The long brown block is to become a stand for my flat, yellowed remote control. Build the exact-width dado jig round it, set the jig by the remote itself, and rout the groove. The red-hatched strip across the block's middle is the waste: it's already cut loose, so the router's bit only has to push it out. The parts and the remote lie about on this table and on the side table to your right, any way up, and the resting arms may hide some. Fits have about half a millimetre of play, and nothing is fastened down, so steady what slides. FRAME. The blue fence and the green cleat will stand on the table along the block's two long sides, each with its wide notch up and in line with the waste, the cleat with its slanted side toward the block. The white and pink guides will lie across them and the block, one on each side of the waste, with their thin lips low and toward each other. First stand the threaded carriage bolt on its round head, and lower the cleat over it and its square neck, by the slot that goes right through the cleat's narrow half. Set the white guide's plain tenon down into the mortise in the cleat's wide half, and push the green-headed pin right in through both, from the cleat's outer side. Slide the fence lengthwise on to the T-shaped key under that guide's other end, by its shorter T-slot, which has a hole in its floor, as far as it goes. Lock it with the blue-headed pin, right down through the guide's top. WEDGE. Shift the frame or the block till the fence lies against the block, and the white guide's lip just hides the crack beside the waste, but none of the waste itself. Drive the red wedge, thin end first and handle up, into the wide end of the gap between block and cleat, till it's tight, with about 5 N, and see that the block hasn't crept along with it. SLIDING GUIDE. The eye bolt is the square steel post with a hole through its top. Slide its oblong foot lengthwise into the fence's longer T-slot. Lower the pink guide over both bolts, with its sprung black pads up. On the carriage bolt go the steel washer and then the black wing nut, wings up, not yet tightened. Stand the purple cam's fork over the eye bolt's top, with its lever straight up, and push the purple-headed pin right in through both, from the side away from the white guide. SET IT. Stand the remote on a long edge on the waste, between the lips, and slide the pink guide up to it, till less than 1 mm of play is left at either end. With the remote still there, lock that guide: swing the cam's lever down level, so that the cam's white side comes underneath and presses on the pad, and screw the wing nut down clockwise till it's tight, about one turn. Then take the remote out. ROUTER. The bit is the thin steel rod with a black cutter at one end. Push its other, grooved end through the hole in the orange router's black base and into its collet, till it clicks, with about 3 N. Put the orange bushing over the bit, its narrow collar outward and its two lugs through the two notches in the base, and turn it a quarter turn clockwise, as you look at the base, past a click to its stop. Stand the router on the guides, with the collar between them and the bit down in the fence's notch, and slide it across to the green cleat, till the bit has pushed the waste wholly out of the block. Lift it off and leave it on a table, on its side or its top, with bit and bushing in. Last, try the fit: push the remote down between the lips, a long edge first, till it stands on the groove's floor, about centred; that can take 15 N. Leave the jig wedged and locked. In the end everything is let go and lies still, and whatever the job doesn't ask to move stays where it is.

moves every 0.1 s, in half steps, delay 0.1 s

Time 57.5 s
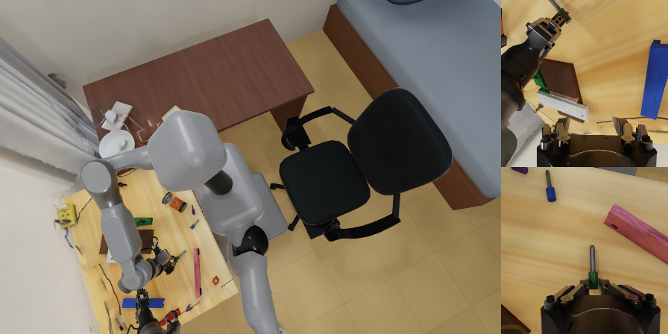C573 R421797232515598512567499425013e381690303 L393766203442567547487549414063e518676168

R465424528498538499490 L475508524502494494500e452460509
R450416546498552499490 L452518547503488490500
R430422564498560499490 L434524579506482485500
R430432572499562498490 L426526596512476478500
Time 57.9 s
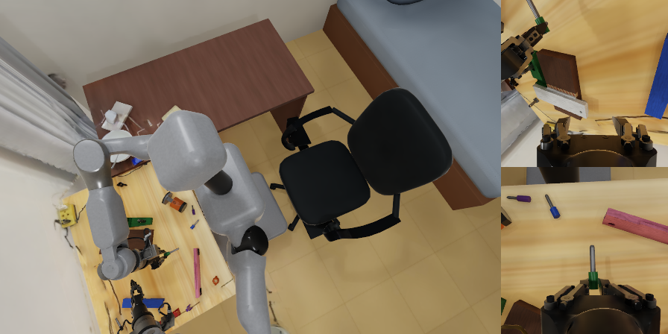C573 R412780240519598504534497406013e379679321 L383768209441569542500552414063e504669171

R424448579501564498490e509440625 L421524605513474475500
R422458580501564498490e519442617 L418522600513470475500
R415472580501566498490 L417518597513468475500
R417484581499566498490 L417520595514466473500
